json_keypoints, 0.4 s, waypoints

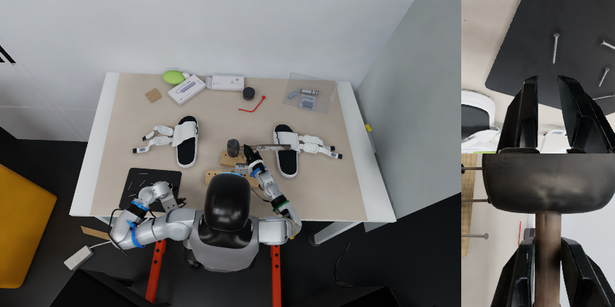R 375 -41 90, 84 53 -10, 9 5 99, 20. L 162 263 49, 31 15 -94, -53 85 -4, 16. Camera -175 -16 1037, 48 3 -88, 10 -99 2
{"right": {"points": [274.0, -104.8, 102.8, 373.3, -42.4, 70.5, 377.1, -40.6, 109.9]}, "left": {"points": [125.3, 244.7, 162.1, 152.4, 277.8, 48.6, 171.4, 247.2, 49.9]}}

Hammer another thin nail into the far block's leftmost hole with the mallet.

{"right": {"points": [267.5, -97.5, 115.6, 368.3, -34.2, 97.4, 369.5, -33.7, 117.3]}, "left": {"points": [124.2, 245.8, 157.2, 149.2, 283.5, 44.6, 168.7, 253.3, 44.6]}}
